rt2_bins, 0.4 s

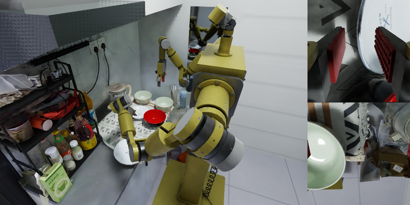R 416 -425 171, 0 1 -100, -2 -100 -1, 83. L 494 -79 52, 6 -67 -74, 8 -73 68, 29. Camera 9 740 830, 31 -76 -56, -93 -38 0

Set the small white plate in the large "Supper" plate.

0 128 128 128 128 128 128 0 129 114 113 129 127 129 194
